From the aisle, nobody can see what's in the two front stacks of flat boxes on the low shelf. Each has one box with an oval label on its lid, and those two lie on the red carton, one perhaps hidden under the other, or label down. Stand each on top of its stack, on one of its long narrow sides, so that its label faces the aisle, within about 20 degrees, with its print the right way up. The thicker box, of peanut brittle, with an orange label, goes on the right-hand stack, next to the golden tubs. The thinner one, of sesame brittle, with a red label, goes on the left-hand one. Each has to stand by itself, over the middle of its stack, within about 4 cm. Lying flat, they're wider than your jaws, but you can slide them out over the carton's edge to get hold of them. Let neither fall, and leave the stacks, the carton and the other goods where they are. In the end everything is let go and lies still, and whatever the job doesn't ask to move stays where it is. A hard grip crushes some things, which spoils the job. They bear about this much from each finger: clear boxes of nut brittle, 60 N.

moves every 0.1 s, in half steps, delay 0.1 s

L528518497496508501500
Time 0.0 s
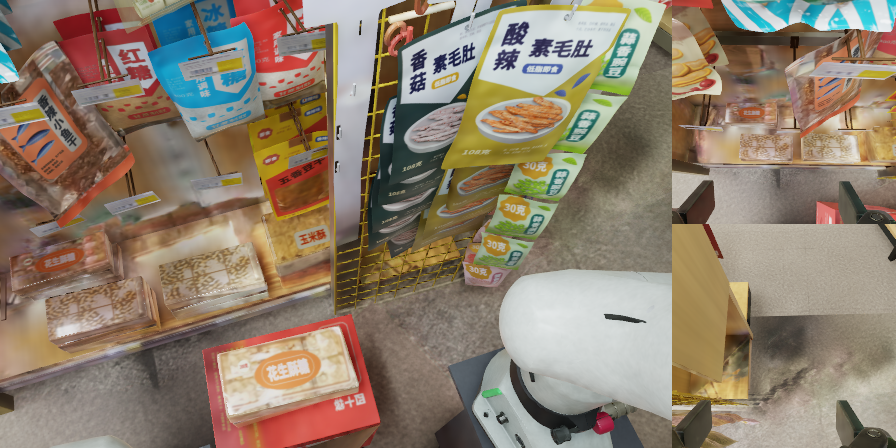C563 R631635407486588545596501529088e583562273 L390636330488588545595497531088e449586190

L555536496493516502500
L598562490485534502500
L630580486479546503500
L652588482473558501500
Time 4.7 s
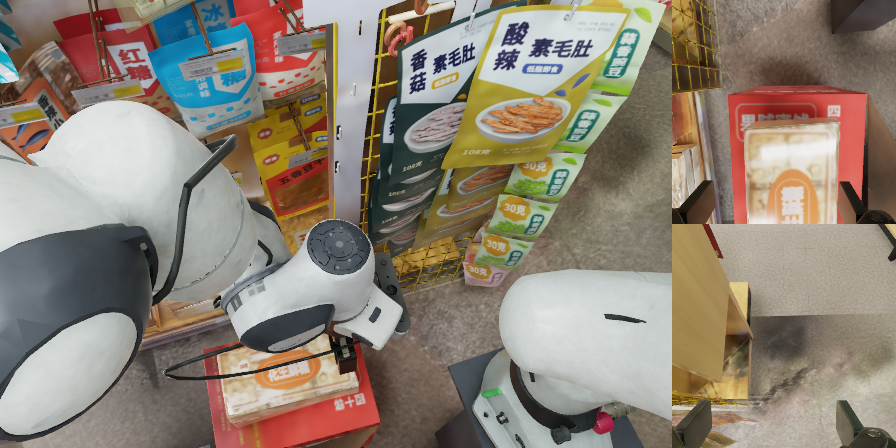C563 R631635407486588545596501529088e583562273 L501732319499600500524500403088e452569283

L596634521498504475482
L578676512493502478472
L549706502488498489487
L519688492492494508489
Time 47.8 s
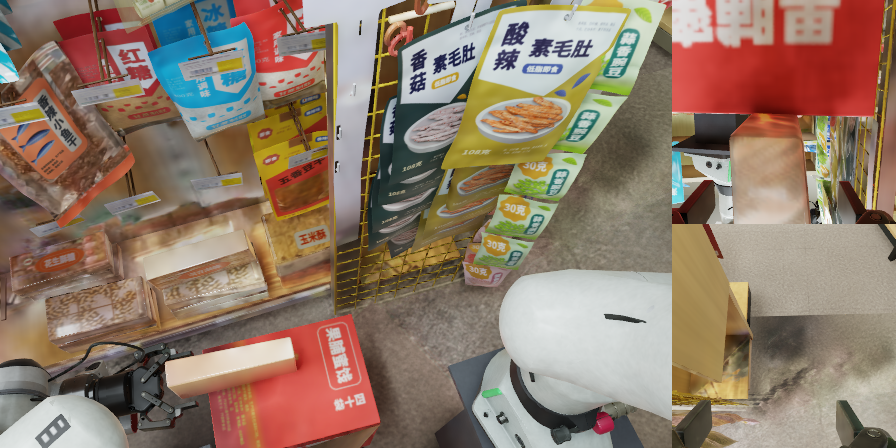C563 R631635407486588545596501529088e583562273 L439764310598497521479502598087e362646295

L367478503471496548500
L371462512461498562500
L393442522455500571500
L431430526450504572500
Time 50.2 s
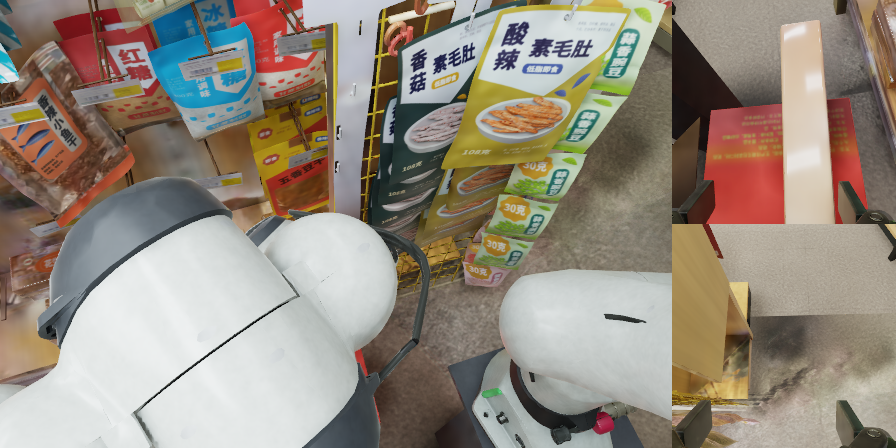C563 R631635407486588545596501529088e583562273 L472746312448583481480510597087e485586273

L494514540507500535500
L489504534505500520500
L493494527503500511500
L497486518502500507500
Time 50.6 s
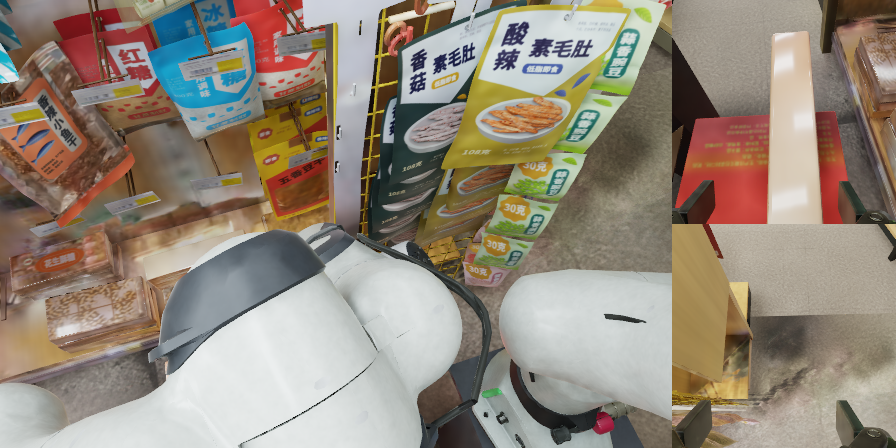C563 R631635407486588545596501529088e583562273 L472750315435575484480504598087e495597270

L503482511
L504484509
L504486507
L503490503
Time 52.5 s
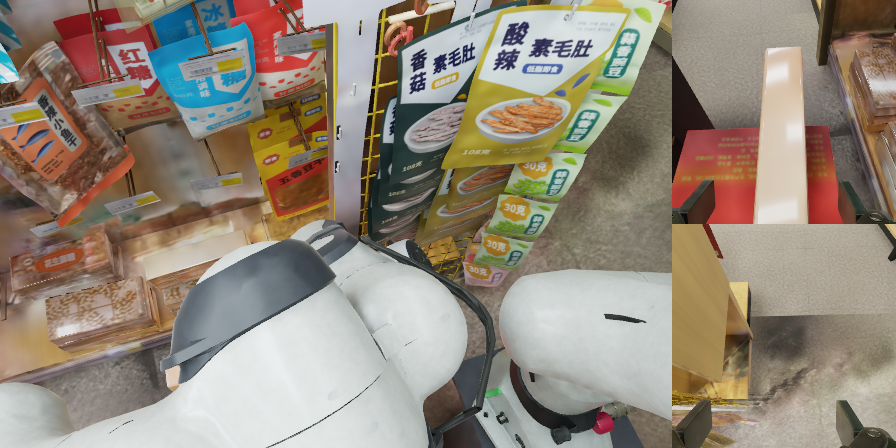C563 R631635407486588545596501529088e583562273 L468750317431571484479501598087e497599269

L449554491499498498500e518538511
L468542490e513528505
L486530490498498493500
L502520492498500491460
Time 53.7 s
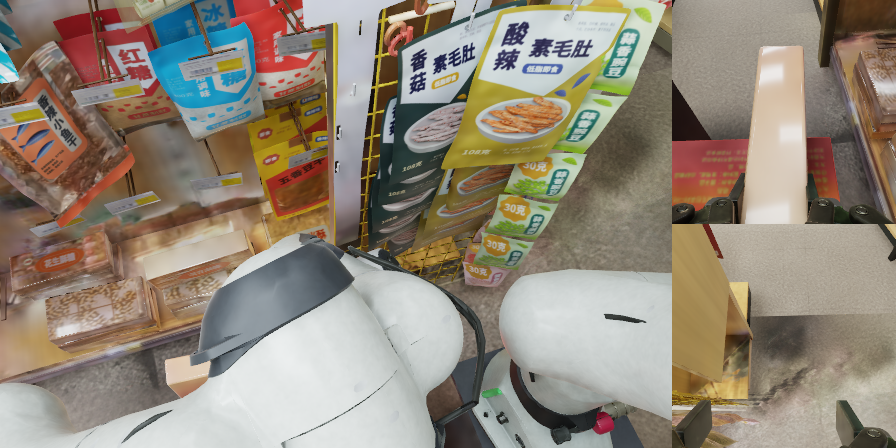C563 R631635407486588545596501529088e583562273 L460757316432571483478501597041e499604271

L500504494
L500504494
L500504494
L500504494
L502504494
L502504494
L500504494
L500504494
L502504494
L502504494
L502504494
L502504494
L502504494
L500504494
L500504494
L502504494
L502504494
L495484497497502495490
L490464499493504494490
L467450508480516480490
L447436515468524471490
L426432516462530457490
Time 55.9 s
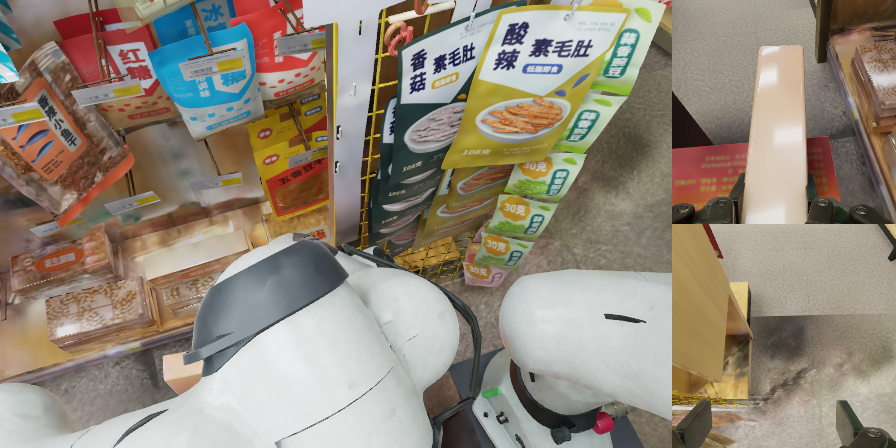C563 R631635407486588545596501529088e583562273 L458755317434573484484507598041e497602273

L415430511458534448490
L410438505460536438490
L414444498464538433490
L422454490469540430490
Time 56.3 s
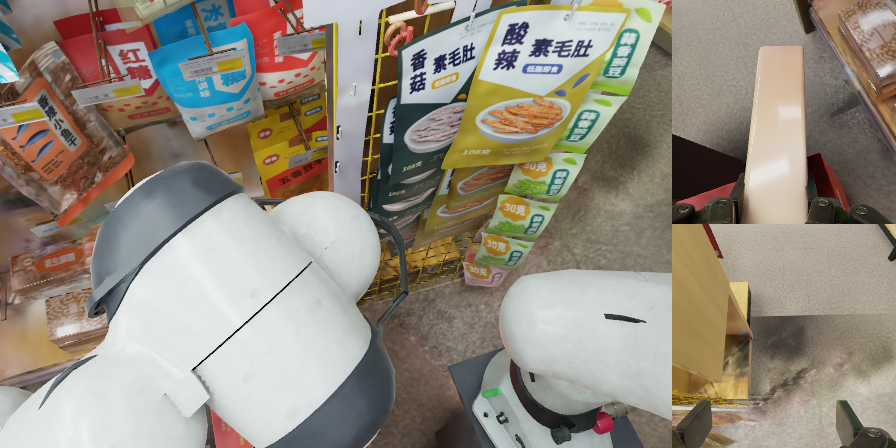C563 R631635407486588545596501529088e583562273 L444751321450584479507528596041e483591283

L431462488474540427490
L437470490482542427490
L437476494489542425490
L436484500495542424490
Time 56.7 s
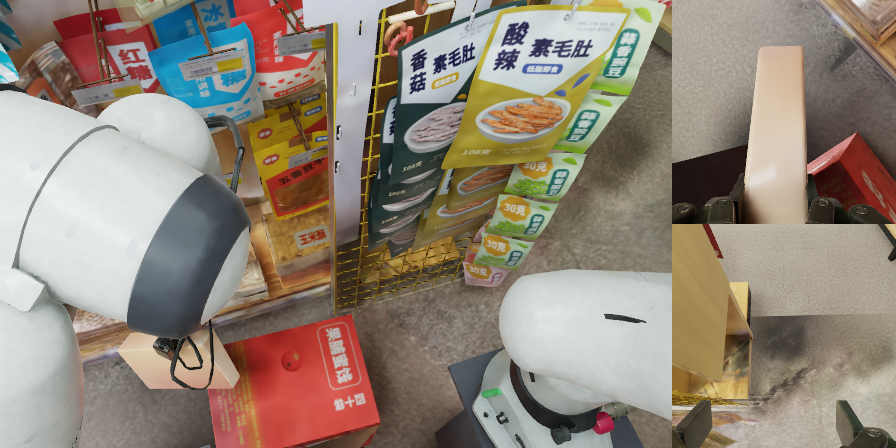C563 R631635407486588545596501529088e583562273 L430749319476593474539534586041e457580296

L435488502499542425490e283472510
L432496507503546424490e286488498
L427500510507548423490e291502487
L423508517521552433490e304510474
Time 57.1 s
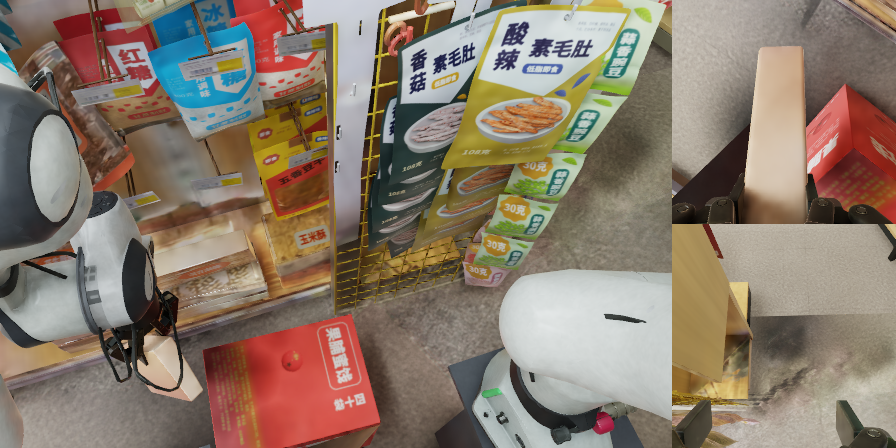C563 R631635407486588545596501529088e583562273 L420750317504596473565518574041e428578301

L422516523534556443490e311520463
L423526527547556454490e315534456
L428538531555556465490
L436546533558554474490
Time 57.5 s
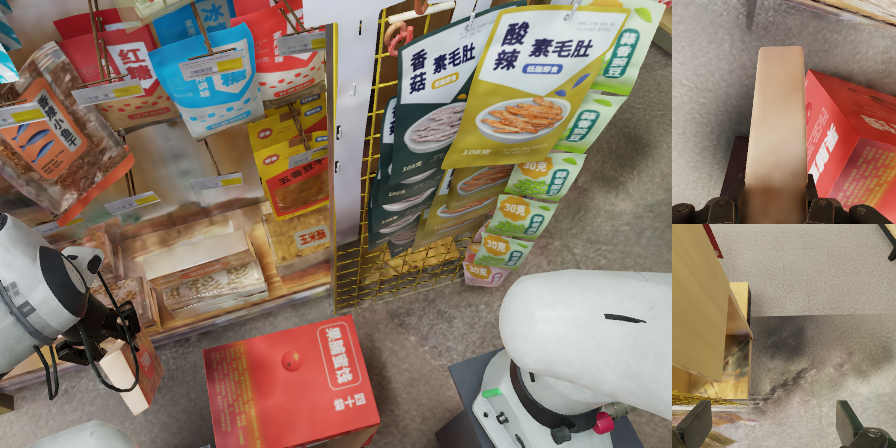C563 R631635407486588545596501529088e583562273 L407751317524596485585487551041e401579295

L443550535559552478490
L444552539561554481490
L442554549561556481490
L435556560562556483490
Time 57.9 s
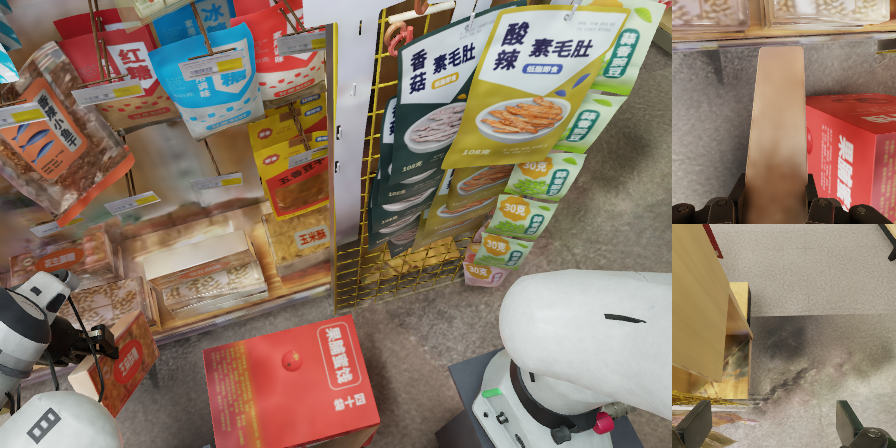C563 R631635407486588545596501529088e583562273 L397758317532595504593468517041e376589283

L431558567564556486490
L429560573563558487490
L433560574561560487490
L433560576557560488490
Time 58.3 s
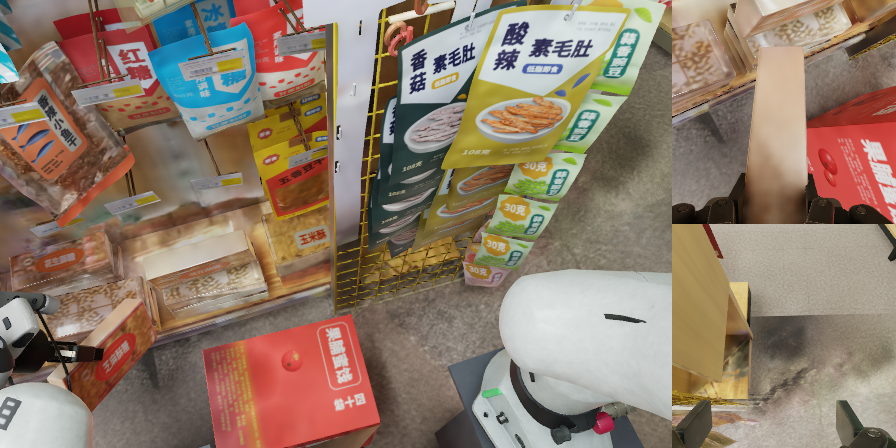C563 R631635407486588545596501529088e583562273 L387766321541589521590463478041e358604265

L432558577554558491490
L435554574547554494490
L440550571543550495490
L447544567536544497490
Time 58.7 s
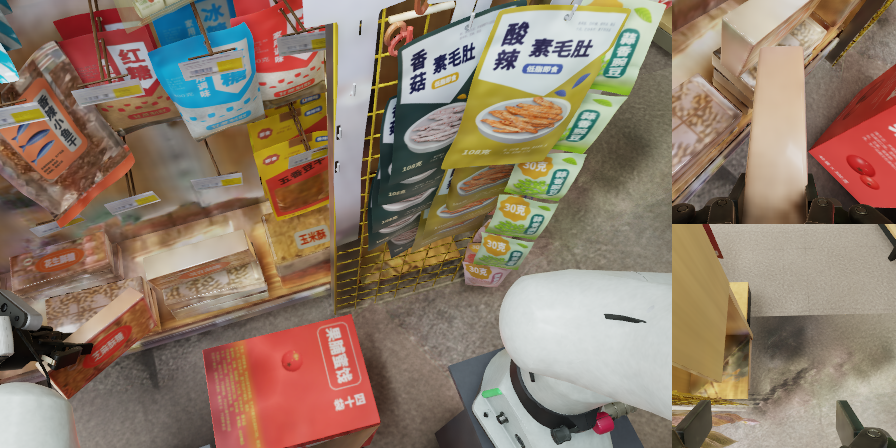C563 R631635407486588545596501529088e583562273 L379774329552581529577471443041e350621252

L451538562532540498490
L462526544521526497490
L473512526511516497490
L480504511505508497490
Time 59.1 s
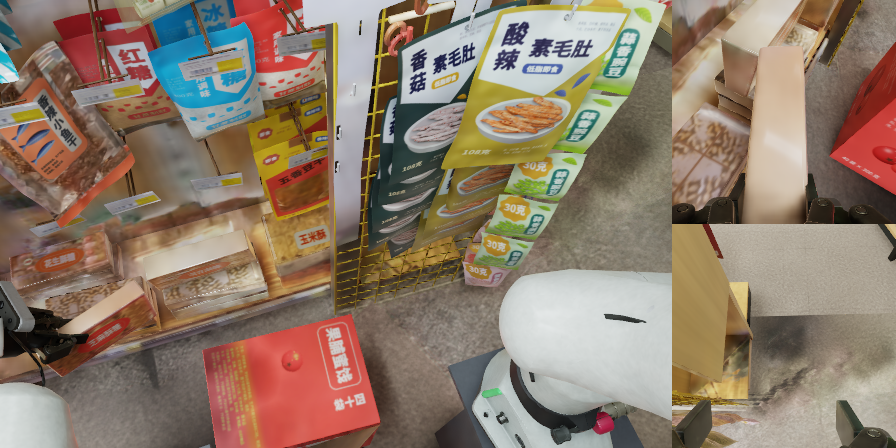C563 R631635407486588545596501529088e583562273 L374780337557576530565480427041e348633250

L486496505
L487492501
L487492501
L489492501
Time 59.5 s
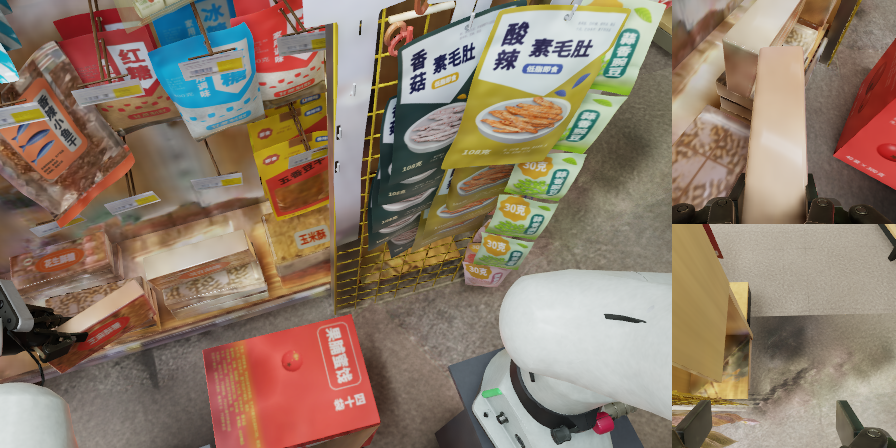C563 R631635407486588545596501529088e583562273 L373780337558576530563481425041e347635250

L491496502
hold
L503502503
L505502503
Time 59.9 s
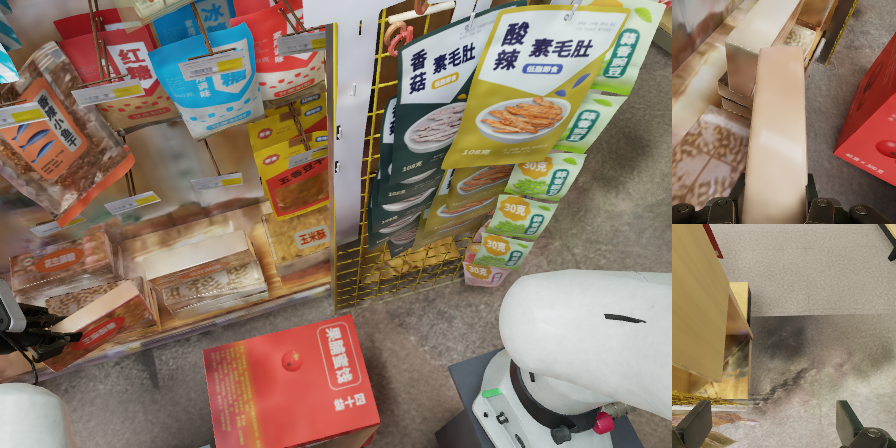C563 R631635407486588545596501529088e583562273 L371779337559575530562481424041e347635249

L505502503
hold
hold
hold
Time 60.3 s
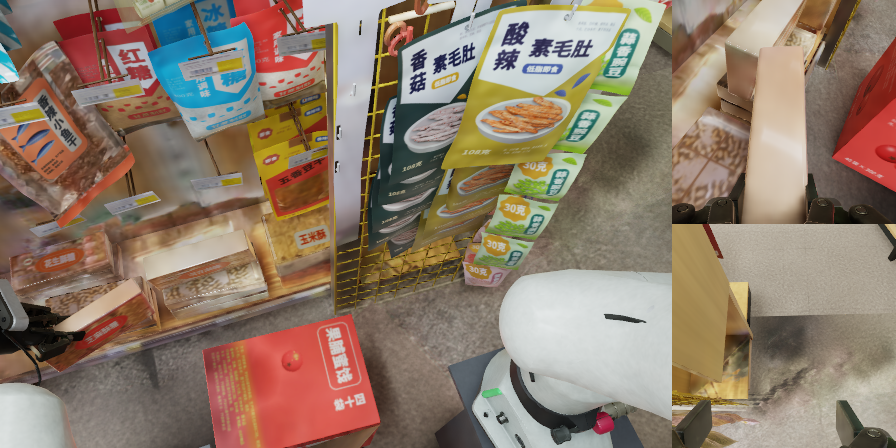C563 R631635407486588545596501529088e583562273 L372780338559575530563480425041e347636248

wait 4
L508500494504510501490
L517500490508520502490
L527516491514530502490
L534530490520536501490
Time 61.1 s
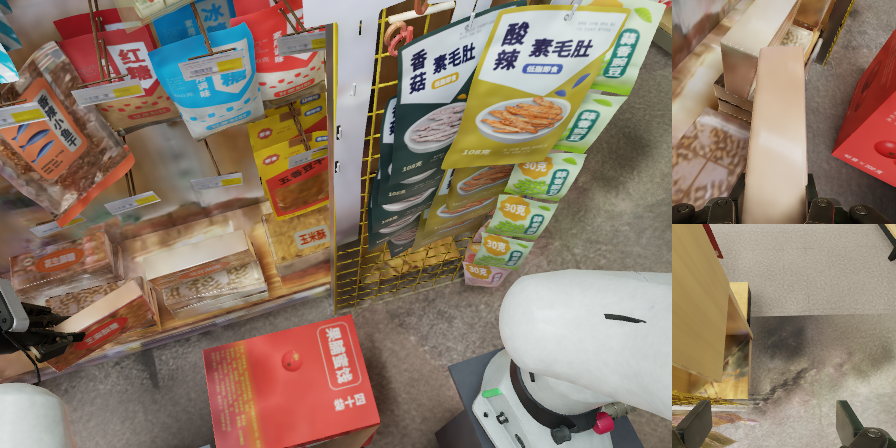C563 R631635407486588545596501529088e583562273 L373780337560575528560482422041e347637248

L507538512524536502490
L481542532524534502490
L461538548522530502490
L452530558520526503490
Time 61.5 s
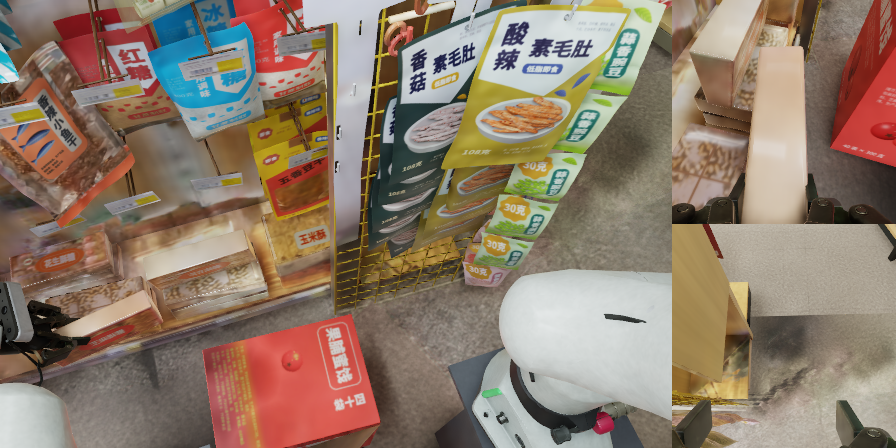C563 R631635407486588545596501529088e583562273 L373783338563574525546490412041e347641249

L454524558516522502490
L461520556514518502490
L468520552511516499490e508532556
L471520548511514499490e510530558
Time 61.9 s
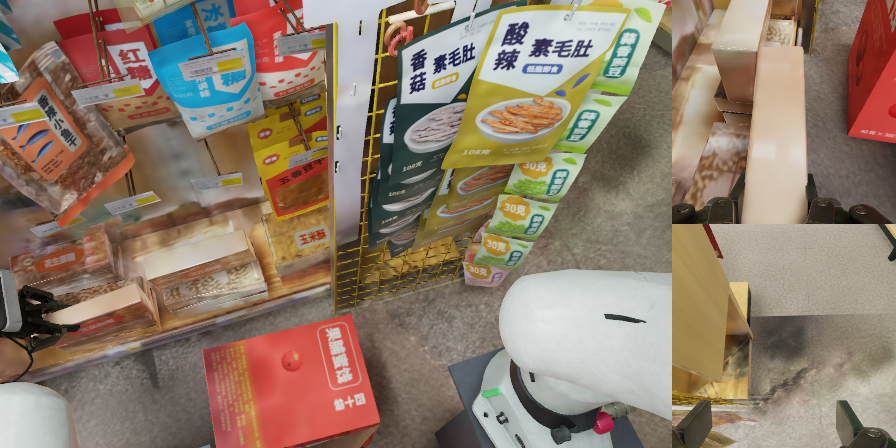C563 R631635407486588545596501529088e583562273 L366786345564574523538496408041e348648255

L474518551511512499490
L473518555509510498490
L478516552509508496490
L483514551508506494490
